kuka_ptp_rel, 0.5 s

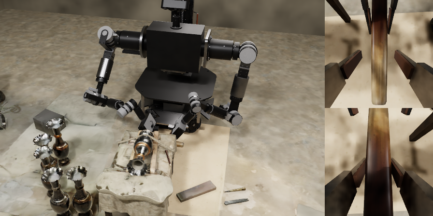R joints 133 -85 -138 -86 54 87 -36, 352 -30 118, -1 49 -87, 100 0 -1, 37. L joints -99 -96 147 -112 -20 93 25, 354 44 147, 1 -53 -85, -100 -1 0, 59. Camera 1856 374 1426, -80 -20 -56, -24 97 0

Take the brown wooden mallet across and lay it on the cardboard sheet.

R: PTP_REL {A1 0.00, A2 0.00, A3 -0.02, A4 0.02, A5 -0.06, A6 0.00, A7 -0.22}
R: GRIP(0.0)
L: PTP_REL {A1 2.12, A2 -1.76, A3 0.04, A4 4.42, A5 2.84, A6 -3.56, A7 2.15}
L: GRIP(16.0)
